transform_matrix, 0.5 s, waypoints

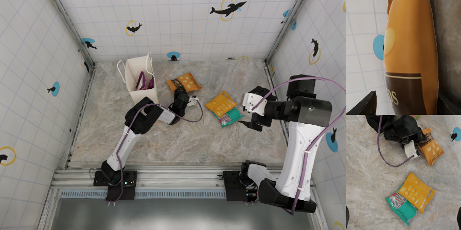R 182 -237 349, 49 53 -69, 87 -26 42, 96. L 495 -10 35, 96 -5 -28, -28 3 -96, 49. Camera -174 0 943, 49 3 -87, 1 -100 -3
right matrix: -0.044 0.871 0.490 0.182 0.811 -0.255 0.527 -0.237 0.584 0.421 -0.694 0.349; gripper: 0.096
left matrix: -0.060 -0.276 0.959 0.495 -0.998 0.029 -0.054 -0.010 -0.013 -0.961 -0.278 0.035; gripper: 0.049

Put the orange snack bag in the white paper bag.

right matrix: -0.046 0.869 0.492 0.182 0.811 -0.255 0.527 -0.237 0.583 0.423 -0.693 0.349
left matrix: -0.059 -0.279 0.959 0.495 -0.998 0.021 -0.055 -0.011 -0.004 -0.960 -0.280 0.036; gripper: 0.036
